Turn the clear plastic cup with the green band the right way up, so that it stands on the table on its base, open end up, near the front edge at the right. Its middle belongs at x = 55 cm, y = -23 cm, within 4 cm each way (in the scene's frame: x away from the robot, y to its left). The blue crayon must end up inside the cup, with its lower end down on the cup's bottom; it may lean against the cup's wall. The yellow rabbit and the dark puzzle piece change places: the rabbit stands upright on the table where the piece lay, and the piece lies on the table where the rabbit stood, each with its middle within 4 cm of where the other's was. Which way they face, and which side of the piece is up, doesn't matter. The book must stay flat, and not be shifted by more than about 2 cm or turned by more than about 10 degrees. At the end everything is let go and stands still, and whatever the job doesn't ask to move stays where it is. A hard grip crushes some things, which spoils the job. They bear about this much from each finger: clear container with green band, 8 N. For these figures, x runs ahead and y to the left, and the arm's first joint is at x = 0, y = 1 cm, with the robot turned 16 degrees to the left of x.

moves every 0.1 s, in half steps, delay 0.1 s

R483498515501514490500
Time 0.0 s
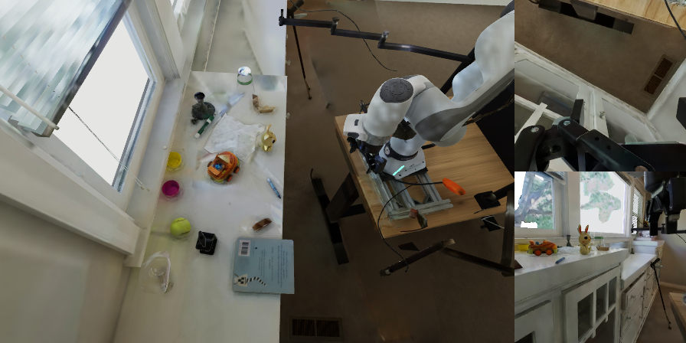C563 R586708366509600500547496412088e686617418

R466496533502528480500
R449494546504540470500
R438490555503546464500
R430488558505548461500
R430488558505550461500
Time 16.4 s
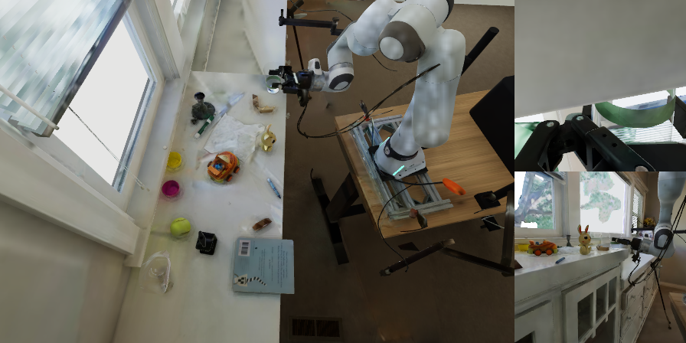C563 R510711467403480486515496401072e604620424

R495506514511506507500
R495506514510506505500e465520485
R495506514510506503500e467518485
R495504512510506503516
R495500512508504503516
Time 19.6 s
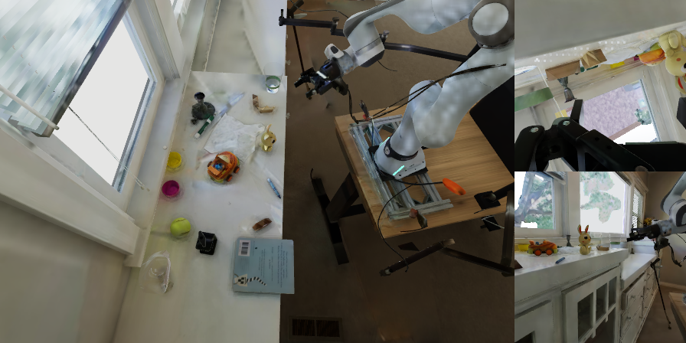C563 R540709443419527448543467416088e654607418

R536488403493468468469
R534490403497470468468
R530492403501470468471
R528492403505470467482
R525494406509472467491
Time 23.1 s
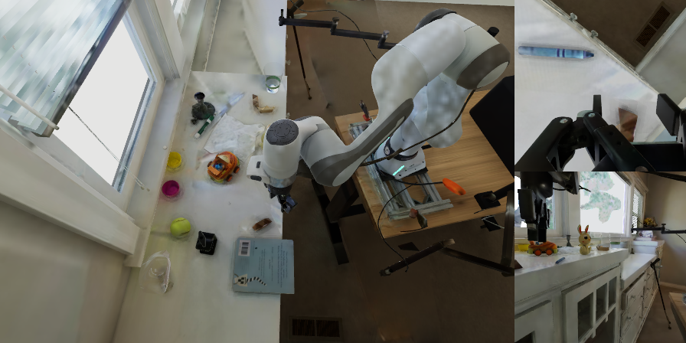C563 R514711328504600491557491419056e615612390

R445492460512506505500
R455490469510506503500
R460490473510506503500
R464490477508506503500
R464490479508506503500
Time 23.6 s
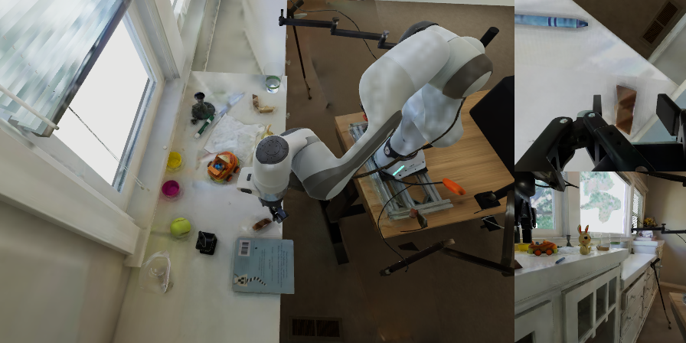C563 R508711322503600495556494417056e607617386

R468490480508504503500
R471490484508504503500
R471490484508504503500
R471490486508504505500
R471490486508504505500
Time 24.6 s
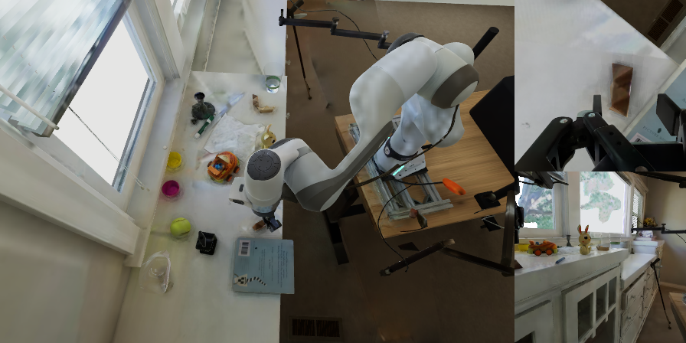C563 R504712317502600498555497417056e602621383

R488488503504504504500
R490490501504504504500
R494494500
R496498500
hold
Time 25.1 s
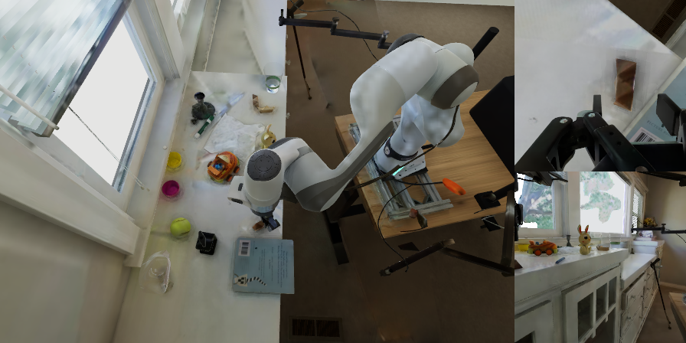C563 R502710317500600500554500416056e602621383

hold
hold
R502528494500500500486
R501554486500502500486
R501580484500502500489
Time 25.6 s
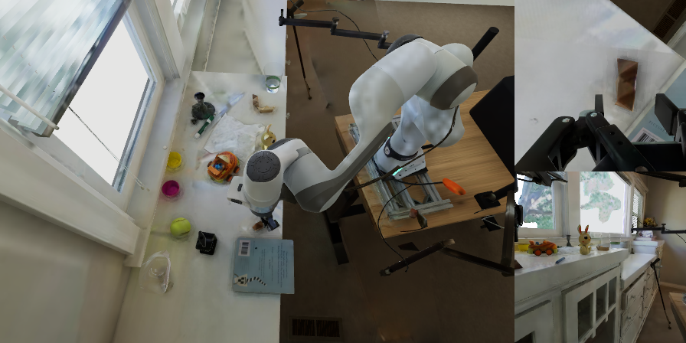C563 R502712317501600501553500415043e601622382

R499590486
R497576490
R498558496
R498542500
R500524502
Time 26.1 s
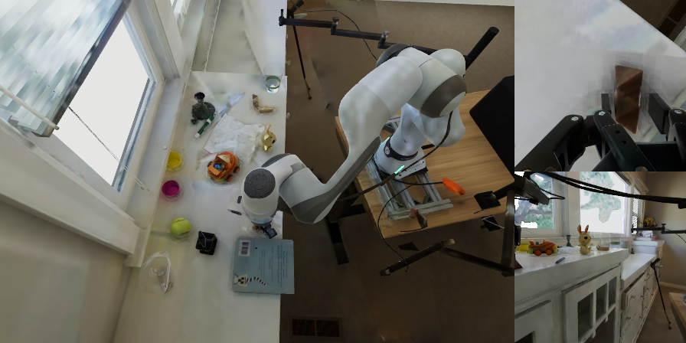C563 R502726315503600501553500415042e597625380

R502512502
R502506500
R502504500
R504504500496500504460
R506502504498502504460
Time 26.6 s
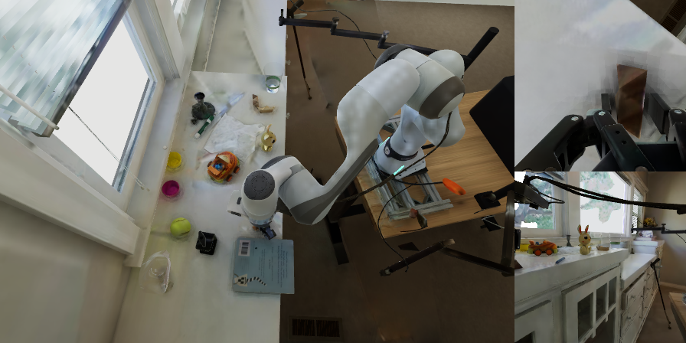C563 R501727315501600501553500415039e597626379

R508504505498502502461
R510506505500500500472
R511476507500500500479
R508448505500500498479
R506448504500500498479
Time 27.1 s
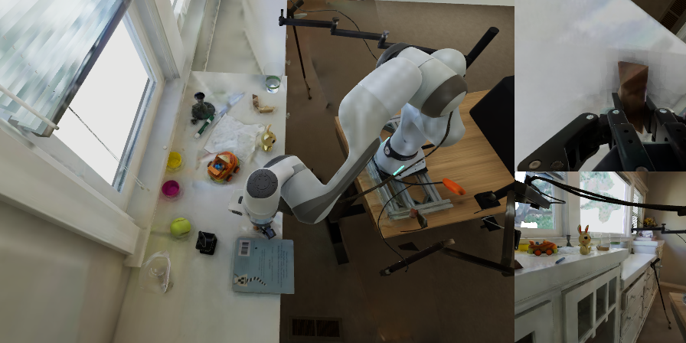C563 R501726315500600500552500415022e598625380

R506452502
R508466499
R508478497
R506484498
R504486496
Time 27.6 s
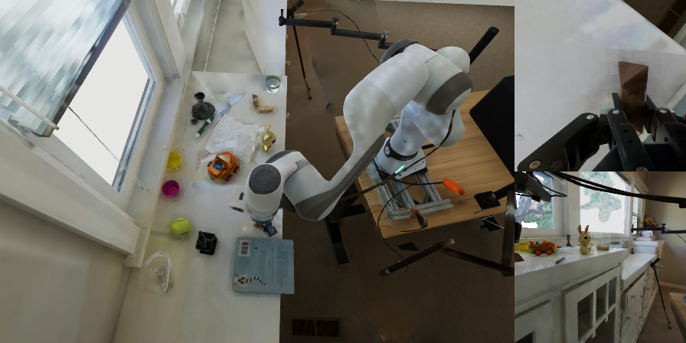C563 R502722316499600501552501415022e600623380

R500486496
R498490494
R496494496
R498498496
R498502498
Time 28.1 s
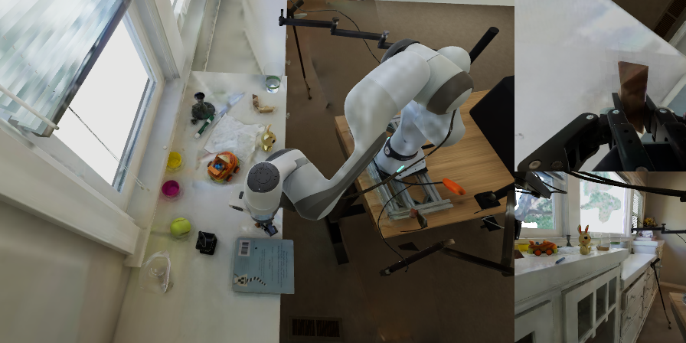C563 R502719316501600500552500414022e600623380

R498504498
R498504500
R498504500
R498504498
R498504498
R498504498
R498504498
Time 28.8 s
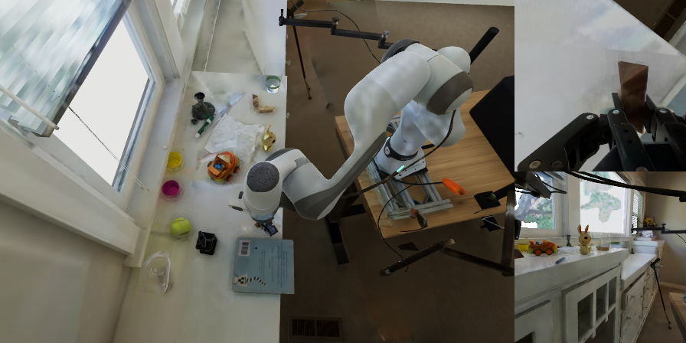C563 R502720316501600500552500415022e600623380

hold
hold
hold
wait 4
R494500527500516500490
R488500553500532502490
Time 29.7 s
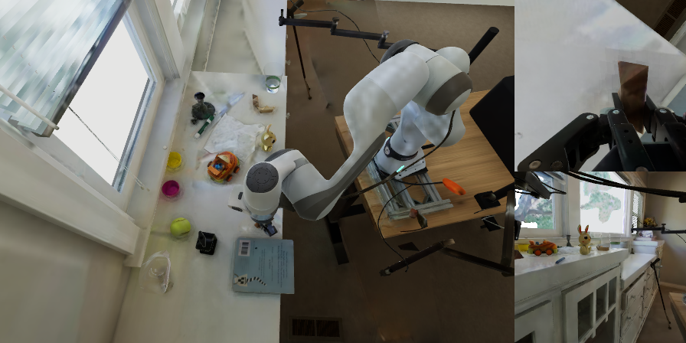C563 R502720316501600500552499414022e599623381

R484498576500546502490
R485496589500554502490
R491496593500556502490
R495494595500558502490
R498494596498558502490
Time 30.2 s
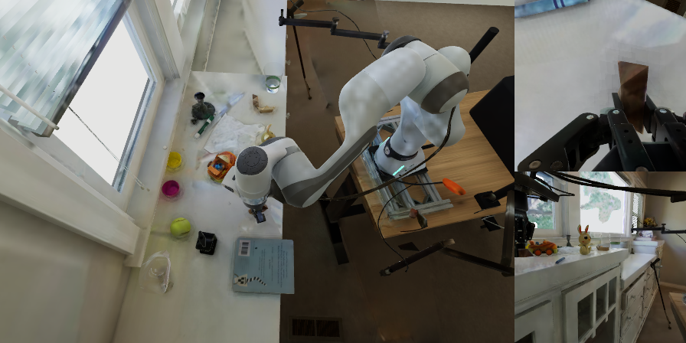C563 R496720330502600501525500403022e599623383

R499494594498558502490
R499494594498558504490
R501494590498556504490
R507496568498542504490
R511504557498538502490
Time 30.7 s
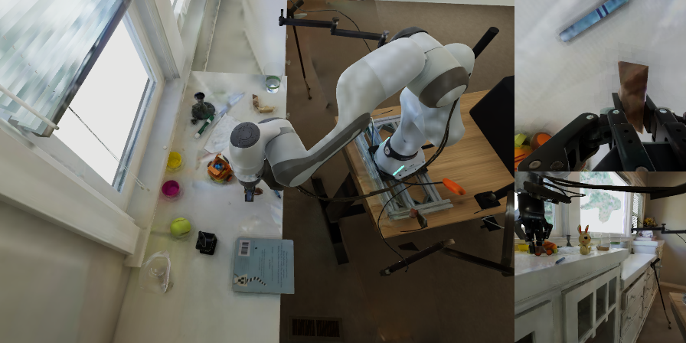C563 R493720346501600501493501400022e600621386

R510510549498534502490
R510514545498532502490
R511510533498522504490
R514516521498514504490
R515518511498510502490
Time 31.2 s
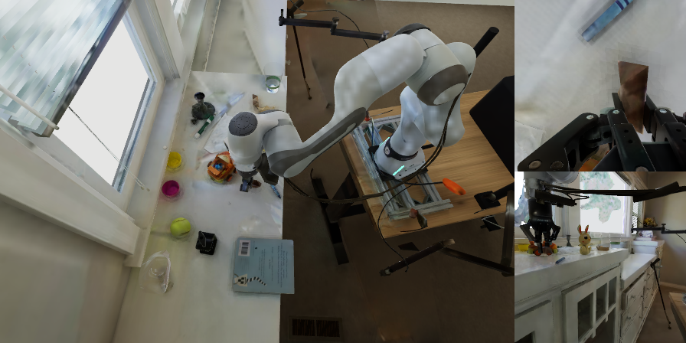C563 R491722353501600500479501402022e601620388

R517520507498508502490
R515520507500506502490
R513518507500506502490
R511520507500506504490
R508522505500506504490
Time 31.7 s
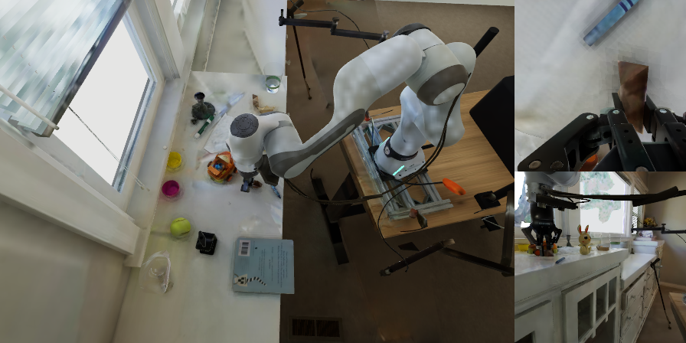C563 R493724353502600500478501402022e601620388

R508522505500506504490
R508518505
R508514505
R508510505
R508508505
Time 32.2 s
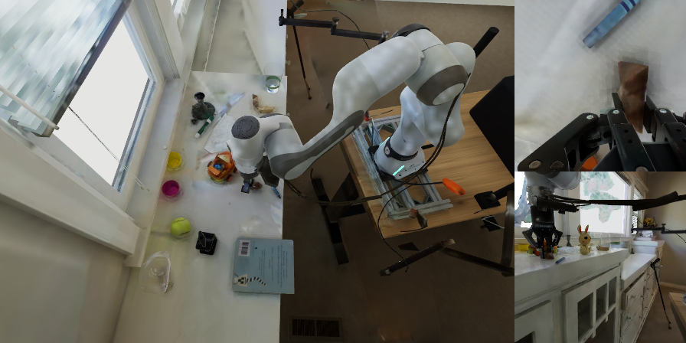C563 R493726353501600500478500403022e600620388

R506506506500504502523
R506506506500504502523
R508504505500504502523
R508504505500502502521
R508502505500502502511
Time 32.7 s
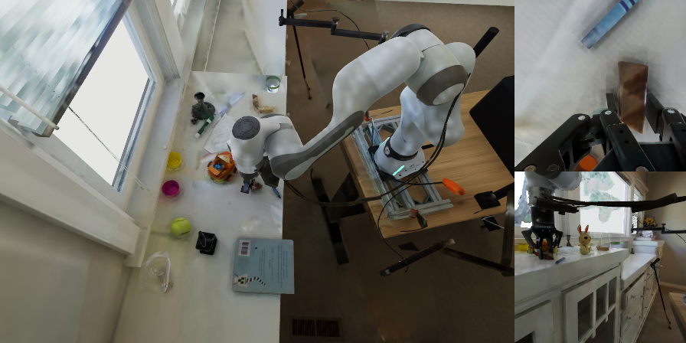C563 R493727353501600500476500403042e601620388

R508500505
R508500505
R506500504
R504500504
hold
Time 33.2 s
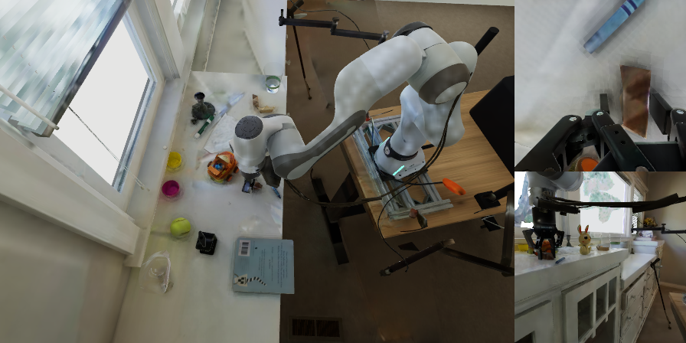C563 R494727353500600500476500403045e602620388

hold
hold
hold
R496470500
R496442500
R502418506502504502500
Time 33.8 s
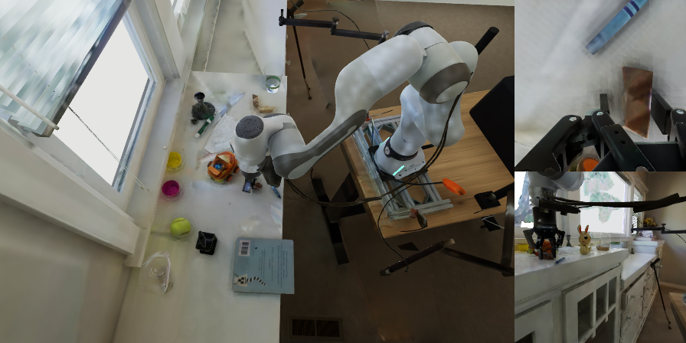C563 R494726354499600500476500403045e603618389

R511404511504510504500
R526410526511524509500
R539424537513534513500
R554440546517542517540
R562448549518544519540
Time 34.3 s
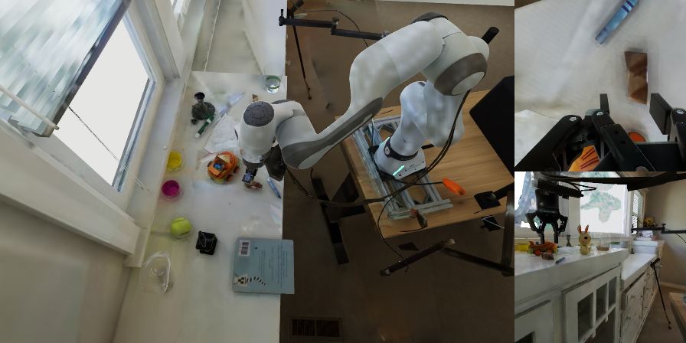C563 R496712359492599506462503408047e612614391

R562450549518546523540
R560450547516546525532
R558450548514546525522
R556452550514546527513
R556452550514546527500
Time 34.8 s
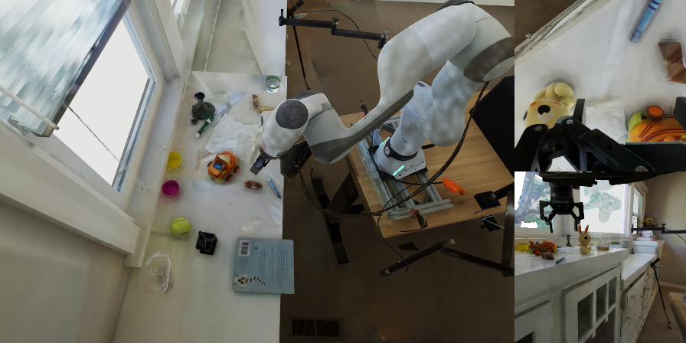C563 R506703368482596523436506423088e625608395

R556452550514546525500
R558450550514546523500
R560448549516548523500
R547460534511534515500
R532474520507520508500
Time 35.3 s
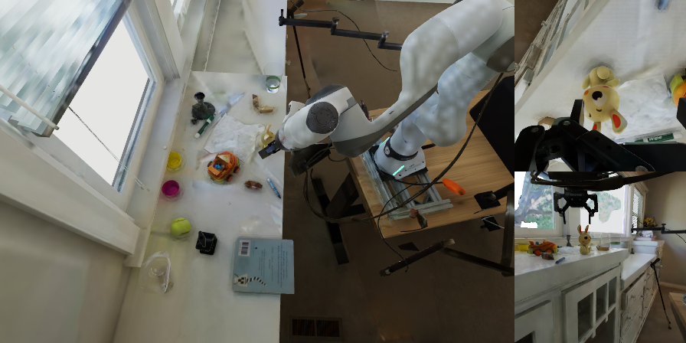C563 R514696377475589538417500445088e636606399

R519486509502510502500
R508492505502506498500
R506492504
R504492502
R502492500
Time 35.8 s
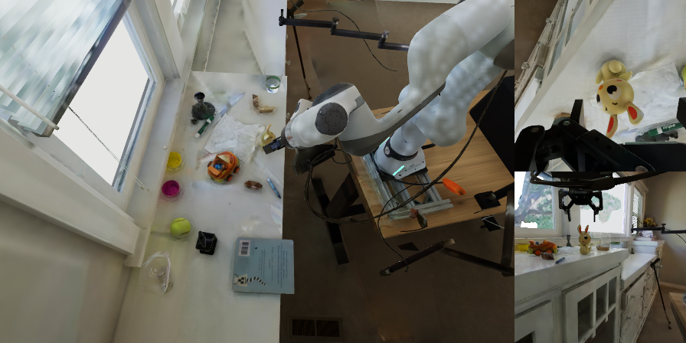C563 R516695378475588540415500448088e639605401

R498490498
R496492496
R496494496
R496498498
hold
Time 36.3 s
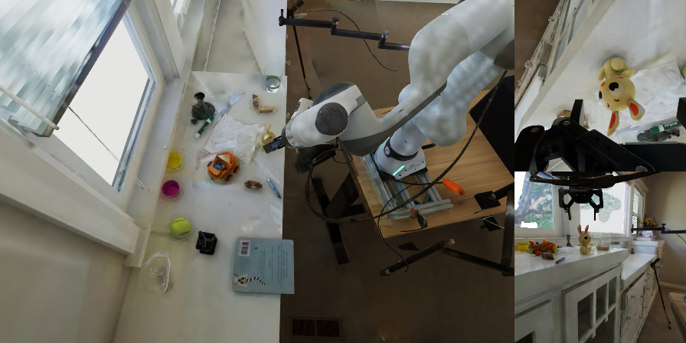C563 R517693378476588540414500448088e639605401

R498504498
R498506498
R498506498
R498504496
R498504496
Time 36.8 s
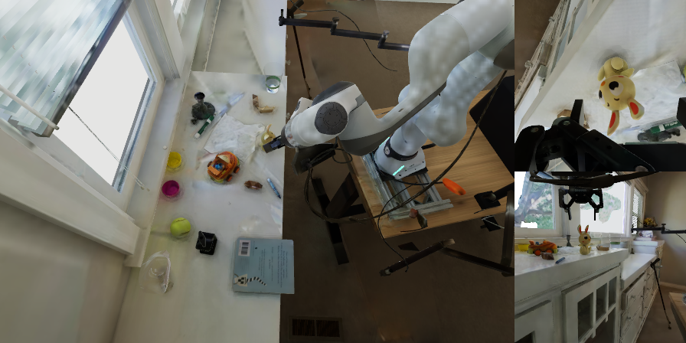C563 R516693378476588541414500449088e639605401

hold
hold
hold
hold
hold
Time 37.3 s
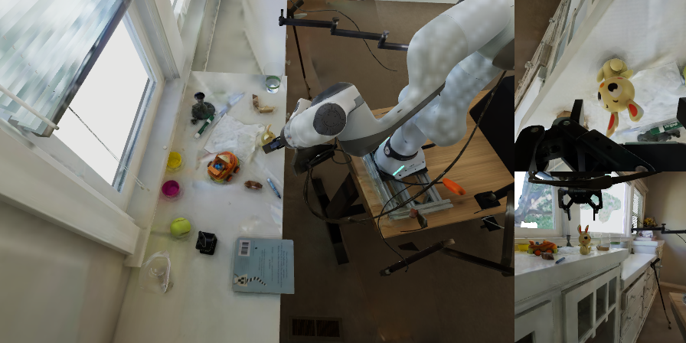C563 R516694378476588540414500449088e638606400

hold
R495514510513498509500
R490528521525498516500
R486542529538500523500
R486554531542500529500
R483562535538500527489
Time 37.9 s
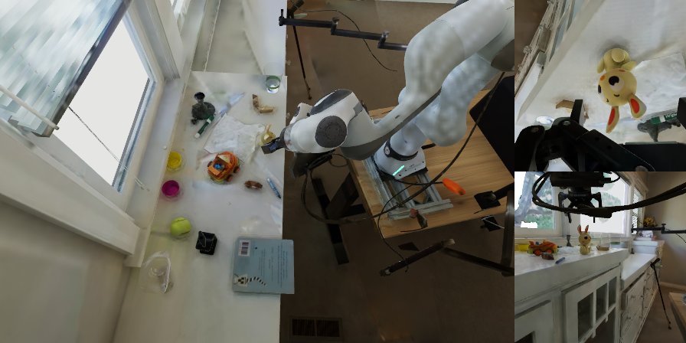C563 R514697382470580552414502449088e635606399

R477562542532498524489
R472560550524498518491
R464556557517498517500
R466550553511496513500
R468546549507496511500
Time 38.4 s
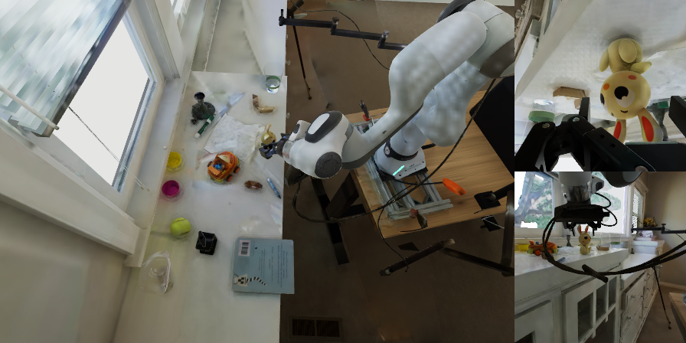C563 R510707390464567566414503450077e628607395

R475538536503496510500
R482532526501496508500
R489522515498494506500
R494514506498494506500
R496508502496494506500
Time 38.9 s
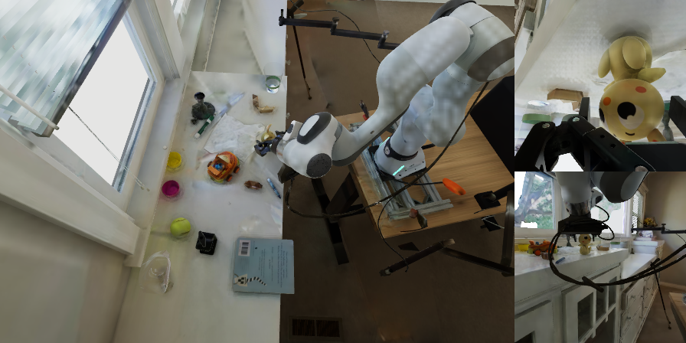C563 R506712395464565567413503450077e624608395

R498506500496494506500
R498506502496494506460
R498504502498496506460
R502504504498496504460
R504502502498498502460
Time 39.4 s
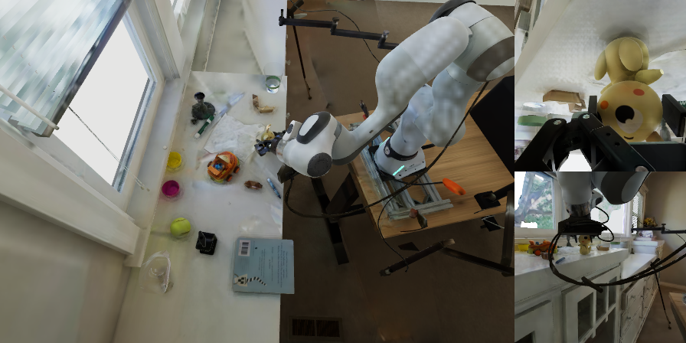C563 R505713396462564566414501449054e624608395

R506498500498498502460
R506498498498498502460
R506468498500500500460
R506440498500500500460
R504442498
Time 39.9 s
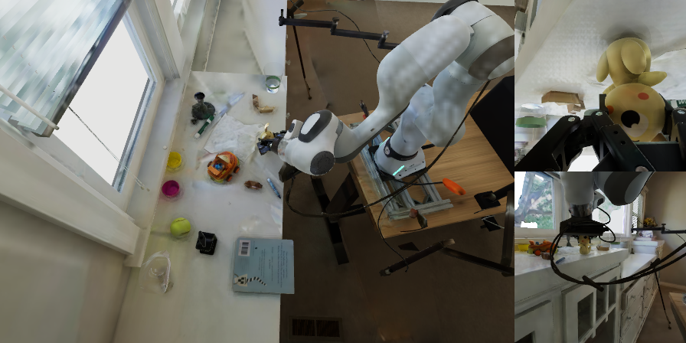C563 R505711395459564565415498448046e626608396

R506456502
R508476503504502494490
R510492505503504492490
R510498505503504492490
R510498503503504492490
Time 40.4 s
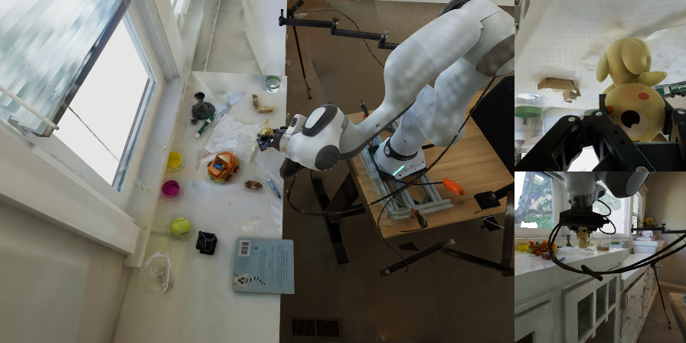C563 R505706395458564564415497447046e629607397

R506496502504504494490
R500494500
R496494498
R492494497
R492498499
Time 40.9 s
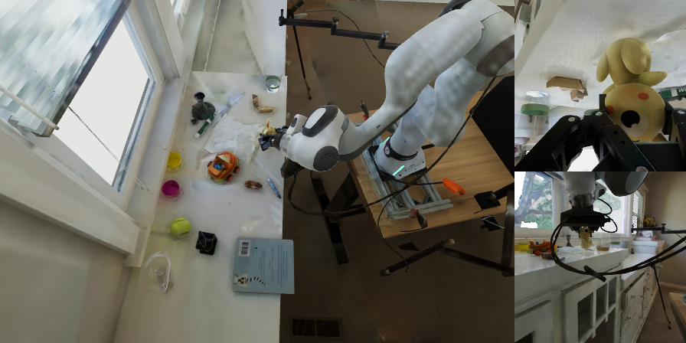C563 R507705396461564566414500448046e629607397

R494500498
R496504498
R498506498
R498506498
R498504498
hold
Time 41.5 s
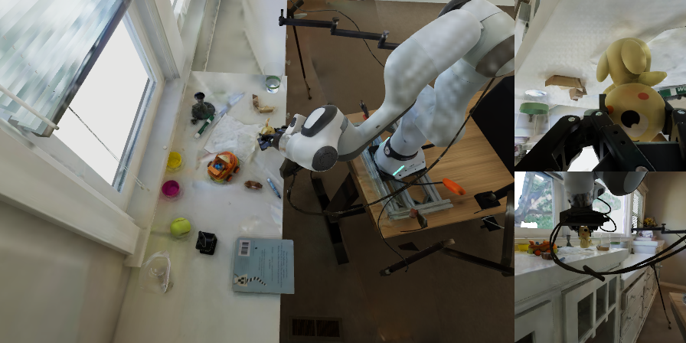C563 R506706396461564566414501448046e629607396

hold
hold
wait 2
R490494473498490502490
R478490446500478502490
R468486420500468502490
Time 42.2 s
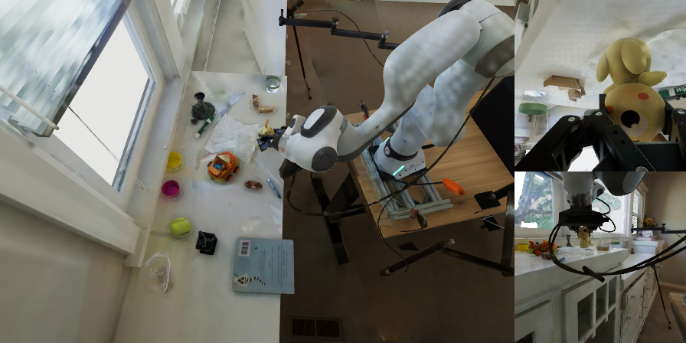C563 R506705393459564565415500447046e628607396

R461486409500462502490
R459486407500458502490
R459488407502458502490
R461492407502458504490
R462494405502456504490
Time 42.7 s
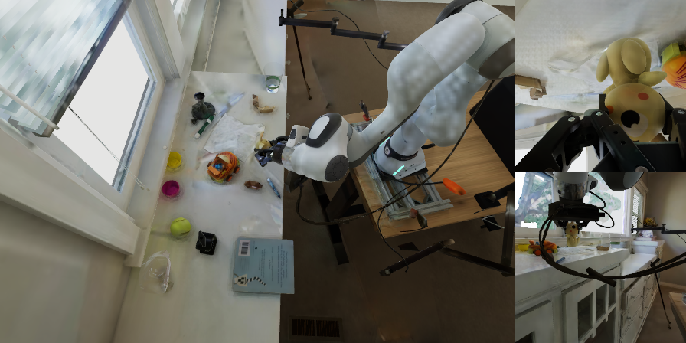C563 R500702376446564555429499430046e628607394

R466496400502456502490
R470498400502456502490
R474498400502456502490
R478500397502456504490
R484502397502456504490
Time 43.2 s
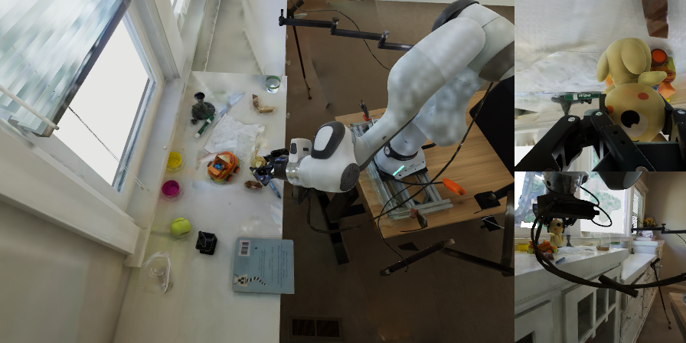C563 R496701358434563540447499415046e627608393

R488504397502454502490
R492506396502454502490
R494506398502456502490
R500508398502456502490
R504512395502456502490
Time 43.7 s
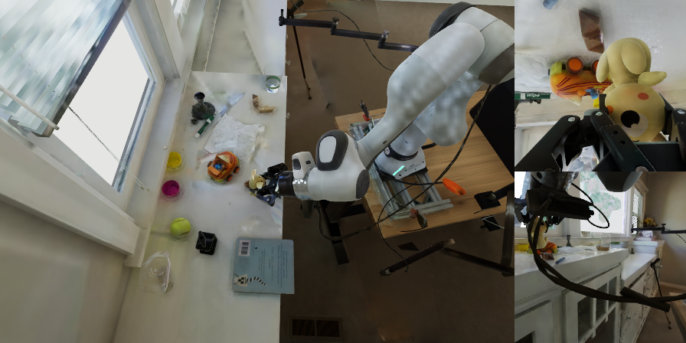C563 R496702340425562524469499405046e625609391

R508514395502456502490
R512516397502456502490
R508512425502466502490
R509514433502470502490
R509514439500470502490
